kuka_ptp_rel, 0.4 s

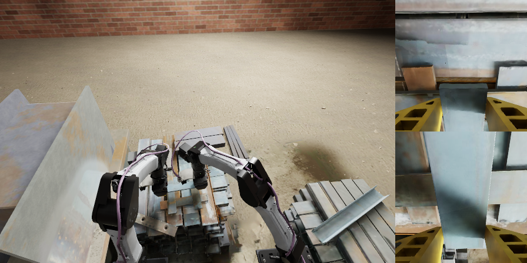R joints 43 135 117 -74 1 -53, 328 27 57, -1 -3 -100, 99 11 -2, 39. L joints -13 104 70 -58 -1 -110, 308 210 58, -2 1 -100, 99 12 -2, 39. Camera -110 63 858, 70 -4 -71, -7 -100 -1

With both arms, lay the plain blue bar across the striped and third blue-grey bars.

R: PTP_REL {A1 0.06, A2 0.16, A3 -3.20, A4 3.50, A5 0.22, A6 0.04}
R: GRIP(0.0)
L: PTP_REL {A1 -0.10, A2 1.26, A3 -2.01, A4 3.07, A5 -0.29, A6 -0.07}
L: GRIP(0.0)
